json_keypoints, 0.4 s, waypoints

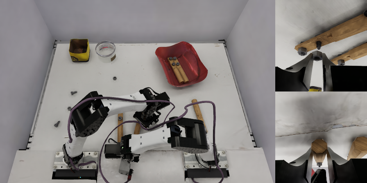R 93 29 21, 28 -6 -96, 22 98 0, 27. L 197 1 57, -1 1 -100, -71 71 2, 19. Camera -164 18 978, 49 0 -87, -1 -100 0
{"right": {"points": [59.8, 35.8, 135.8, 87.9, 5.7, 20.7, 98.2, 51.5, 20.8]}, "left": {"points": [197.9, -0.5, 177.1, 183.3, 15.0, 57.5, 210.8, -12.6, 56.9]}}

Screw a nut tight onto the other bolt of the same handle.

{"right": {"points": [59.4, 35.5, 135.3, 87.5, 17.9, 19.5, 91.9, 37.4, 19.3]}, "left": {"points": [197.6, 3.7, 187.0, 186.2, 3.4, 67.2, 205.8, 7.7, 67.0]}}
